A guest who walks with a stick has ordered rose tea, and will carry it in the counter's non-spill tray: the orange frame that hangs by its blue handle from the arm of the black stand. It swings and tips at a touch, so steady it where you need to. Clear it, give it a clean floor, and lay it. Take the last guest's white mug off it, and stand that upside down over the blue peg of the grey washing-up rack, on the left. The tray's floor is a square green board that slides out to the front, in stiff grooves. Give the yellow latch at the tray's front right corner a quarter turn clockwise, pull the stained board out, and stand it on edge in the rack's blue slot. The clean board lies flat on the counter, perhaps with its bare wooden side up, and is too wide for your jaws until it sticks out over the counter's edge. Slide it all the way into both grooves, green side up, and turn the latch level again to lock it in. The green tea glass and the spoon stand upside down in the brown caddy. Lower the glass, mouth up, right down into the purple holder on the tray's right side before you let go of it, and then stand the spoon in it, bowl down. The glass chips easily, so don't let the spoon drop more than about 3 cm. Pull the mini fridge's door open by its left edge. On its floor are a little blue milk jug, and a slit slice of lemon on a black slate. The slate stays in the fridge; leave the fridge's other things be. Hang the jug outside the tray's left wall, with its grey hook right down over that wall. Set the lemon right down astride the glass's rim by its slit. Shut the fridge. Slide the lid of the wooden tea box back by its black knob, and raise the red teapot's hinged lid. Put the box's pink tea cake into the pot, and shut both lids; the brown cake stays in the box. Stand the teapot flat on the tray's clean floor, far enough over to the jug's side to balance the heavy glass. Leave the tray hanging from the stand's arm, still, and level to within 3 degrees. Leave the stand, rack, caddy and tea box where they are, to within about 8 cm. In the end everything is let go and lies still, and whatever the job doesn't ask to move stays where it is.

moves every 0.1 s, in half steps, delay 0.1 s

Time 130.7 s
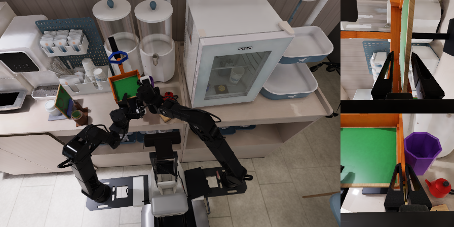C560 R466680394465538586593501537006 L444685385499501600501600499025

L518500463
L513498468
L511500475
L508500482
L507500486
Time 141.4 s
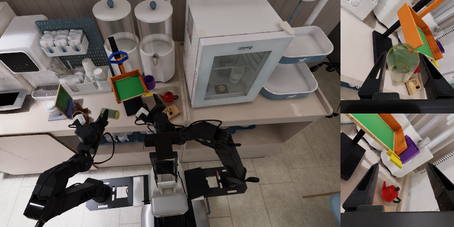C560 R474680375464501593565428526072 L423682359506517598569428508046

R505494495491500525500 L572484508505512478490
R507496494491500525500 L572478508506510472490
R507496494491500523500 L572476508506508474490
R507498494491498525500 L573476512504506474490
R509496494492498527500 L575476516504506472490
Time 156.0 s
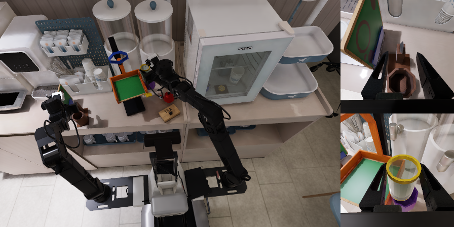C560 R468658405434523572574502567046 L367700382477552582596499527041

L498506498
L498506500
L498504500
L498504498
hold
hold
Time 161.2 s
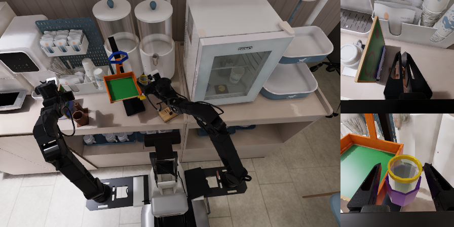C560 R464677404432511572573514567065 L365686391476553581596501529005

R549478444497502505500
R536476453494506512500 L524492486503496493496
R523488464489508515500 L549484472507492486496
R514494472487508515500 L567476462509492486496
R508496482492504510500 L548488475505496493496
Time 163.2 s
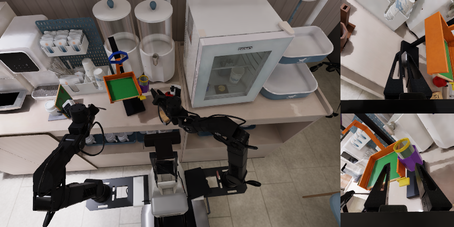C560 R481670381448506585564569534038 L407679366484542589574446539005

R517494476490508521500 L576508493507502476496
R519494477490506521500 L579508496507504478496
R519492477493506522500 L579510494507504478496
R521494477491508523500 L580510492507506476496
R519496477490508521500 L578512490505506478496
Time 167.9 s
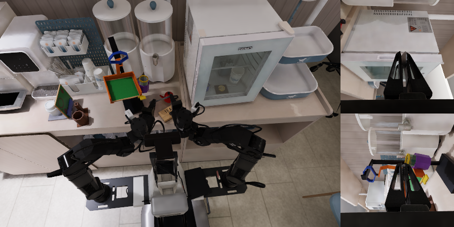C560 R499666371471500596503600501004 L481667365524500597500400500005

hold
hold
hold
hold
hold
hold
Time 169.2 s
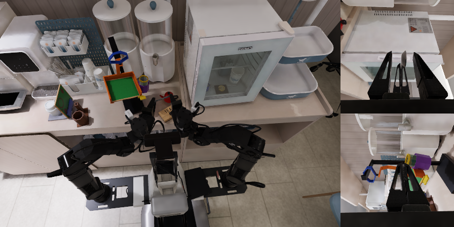C560 R499666372471500596503600501003 L481667365523500597500400500030

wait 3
L477500481
L454500461
L459500462
L457498463
L451504456
L457502465
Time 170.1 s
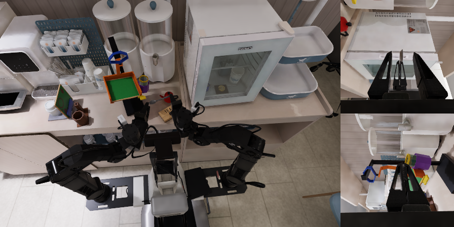C560 R499666372471500596503600501003 L473668357524500597500400500030

R482488512507496486499 L472514486504504516540
R465478526514492470499 L482530504505506532540
R457472535517492467499 L478542511505506540536
R459472536519494467499 L480540513507506539516
R461472536520492469499 L478542513507506539506
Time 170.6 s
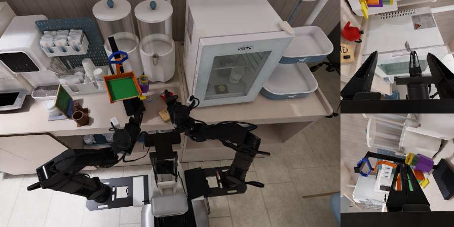C560 R493662376466497594523597512003 L467672355529501596520402495076

R463472537520492469499 L480544513505506540500
R465472537520494469499 L478544513505504540500
R465472537520494469499 L480542513505504540500
R463472537520494469499 L480542513505506540500
R463470537520494469499 L480540511507506539500
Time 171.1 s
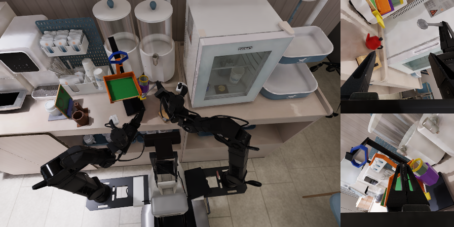C560 R484656384458492590549582530003 L464681358534506594552416486079

R463470537519492467499 L478542511507504539500
R465468537519492467499 L480544513505506540500
R470468538520492469499 L480544513505506540500
R471470535520492469499 L478540513505504538500
R473476535518492469499 L478542511505506538500
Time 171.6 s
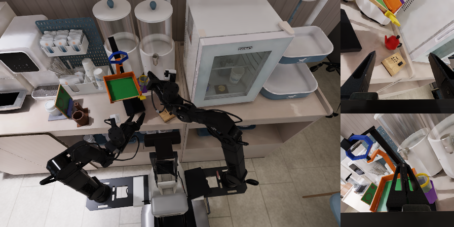C560 R475649392448491585567557547003 L460690360537511592577440477079

R473478533518492469499 L480540511505506540500
R473484533520492469499 L478542511505504540500
R475486532520490469499 L480540511505506538500
R485494524512494481499 L485528507503504522500
R488496521511496485499 L487526507503502520500
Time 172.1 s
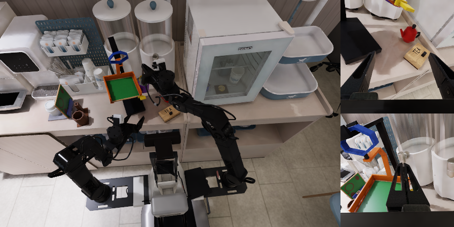C560 R468646399440494579575528559003 L456698363537518591590470469079

R486498518512494481499 L487526507504504526500
R486498520512494481499 L487528507501504524500
R493500516506496490499 L491516504501500512500
R494500512505496493499 L493514504500500510500
R494500510506496490499 L493514504503502514500
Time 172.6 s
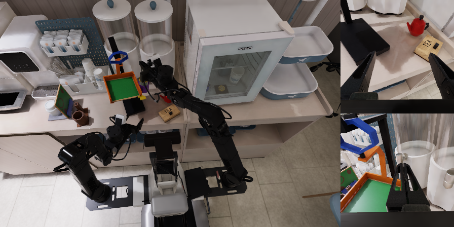C560 R465646402435495576575513565003 L454703364537521590593485466079

R492502512508496488499 L489518505502502516500
R493502514509496488499 L491520504502502516500
R493502514508496488499 L491518504502502516500
R496502509505498493499 L492514502500502510500
R499498504 L494508501
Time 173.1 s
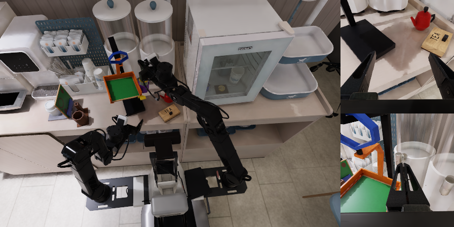C560 R463646405432497574574501568003 L453706365536524590593498463079

L496504501
L496504501
hold
hold
hold
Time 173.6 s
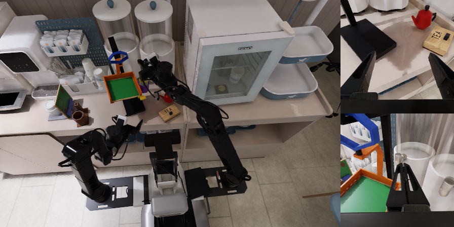C560 R463646405432497574574500568003 L452707365536524590593499463079

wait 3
R504516501
R506530501502498500499
R505546503
R502544502
R502542502494500501499
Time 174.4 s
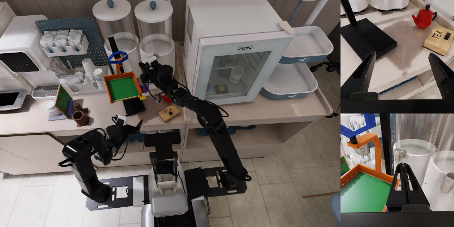C560 R464652406432497573573500568003 L452707365536524590593499463079

R502542502489498505499
R503542503485498507499
R501542506485500507499
R499544506485500507499
R499544506485500507499
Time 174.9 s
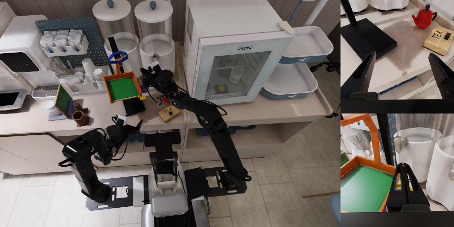C560 R464661406431500572572510569003 L452707365536524590593499463079

R501534506491500504525
R500516502496500501525
R500508500498500498518
hold
hold
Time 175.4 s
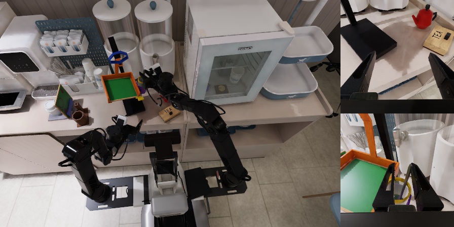C560 R464666407431502572572515568025 L452707365536524590593499463079

hold
hold
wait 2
R522504481
R544506461
R558506450500502498500
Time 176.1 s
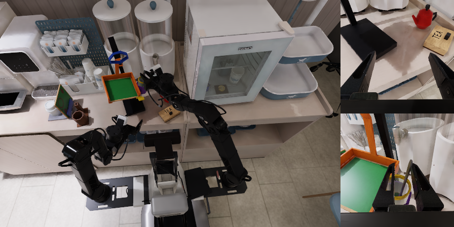C560 R466668405431503572572515568025 L452707365536524590593499463079

R564514457497504495500
R566528466496506491500
R568538472494508491500
R568538474494508491513 L522504517496500501500
R568536472496508491513 L545510537492502502500
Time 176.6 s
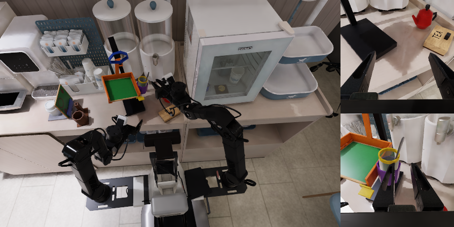C560 R480673396433508574574514565027 L452707365536525590593499463079

R568534474496508491508 L562508547492504502500
R568534472496508491500 L568504546492502502500
R568534474496508491500 L571502541492502502500
R568534472496508491500 L574500538492504502500
R569536472496508491500 L572500539492504502500
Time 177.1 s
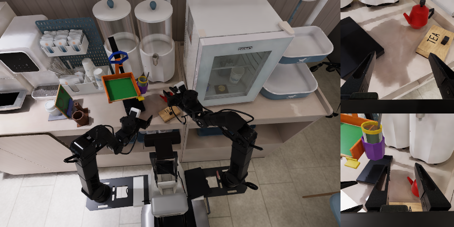C560 R496681389439516577579511561036 L466711374536534587592499461079

R569534472496508491500 L572498539492502502500
R568534472496508491500 L572496537492502502500
R568534472496508491500 L566496545493504504500
R568534472496506491500 L556494555495502503500
R568534472496506491500 L551494562497502503500
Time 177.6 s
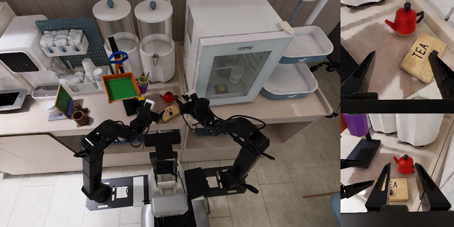C560 R512689383445523580583507555036 L481712384537542583591500459079

R568534472496508491500 L546494565495502503500
R568534472496508491500 L542494568494502501500
R562532474496506491500 L536492568496500501500
R541520482497504495500 L523492546
R534516486497504497500 L511494522
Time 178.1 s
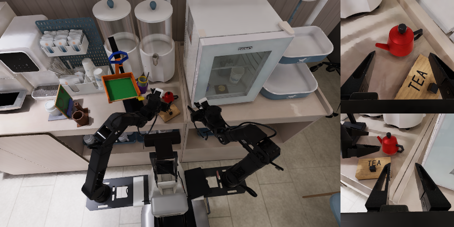C560 R526697377451530582586503550036 L491712398537547580591499459079

R532514487499504496500 L503494505
R532516487499504496500 L502494502
R526512488499502496500 L502496502
R523510491 L502496502
R517506492500502498500 L502496502
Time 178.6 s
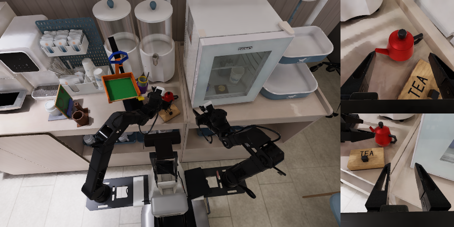C560 R533700374454533583588501548036 L491712400537547580591499459079

R515508494
R515506494500502498500
R515508494
R513506493499502496500
R509504496
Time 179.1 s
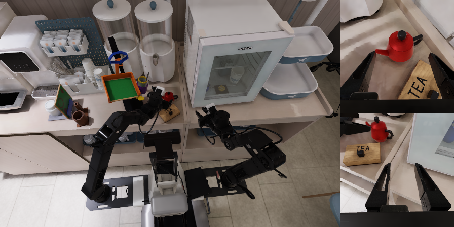C560 R536702373456534583588500547036 L491711400537547580591499459079

R506500499
R502500500
hold
hold
L506512515
L513524530
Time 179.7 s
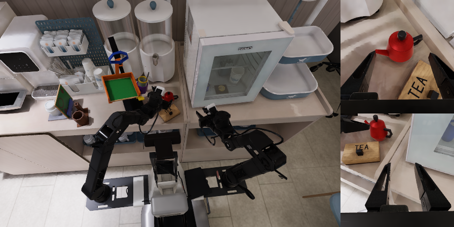C560 R537702372456534583588500547036 L492711400537547580591499459079

L517534537
L515534540
L517530539
L517528539
L510518524500502500460
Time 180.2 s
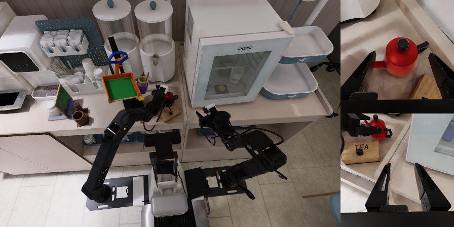C560 R537702372456534583588500547036 L496719409537547580591500459079

L502506510500502500460
L497500503498500500460
L498498502500500500460
L500498502500500500460
L498498500500500500460
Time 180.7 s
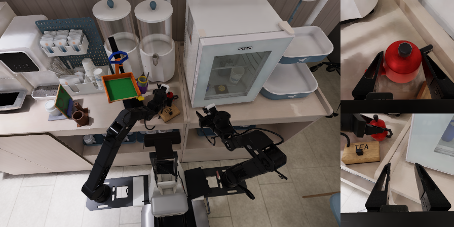C560 R537702372456534583588500547036 L497720411537548580591500458055

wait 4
L497474497
L496448493
L499422480
L505400470505504495490
L513386442509508494490
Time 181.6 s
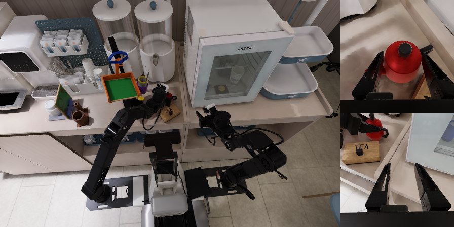C560 R537702372456534583588500547036 L495717407535553577591501458055

L516390416509512496490
L514416411505514497490
L505436423503510497490
L500444430502508500490
L500458457504506499490
